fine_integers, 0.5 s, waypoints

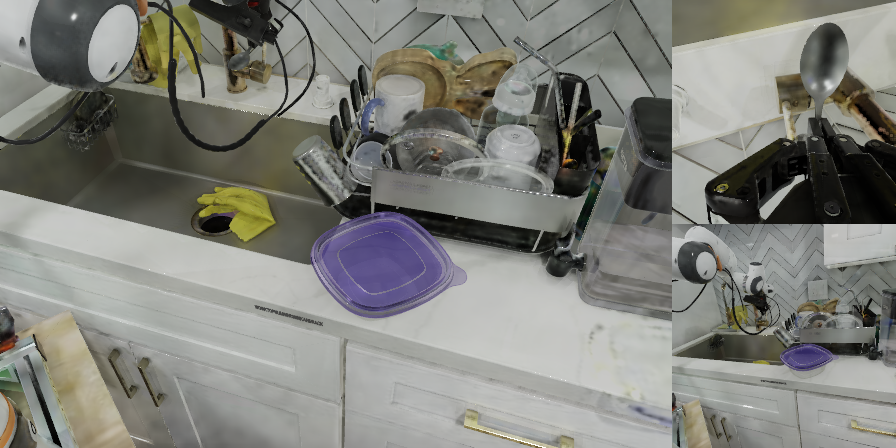R 659 460 374, 21 44 -87, -46 83 31, 5. Camera 171 -470 813, 44 59 -67, 80 -60 0
65855,45960,37386,-6090,27007,5714,534

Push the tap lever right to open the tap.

66306,45217,36886,-6435,26931,5954,0
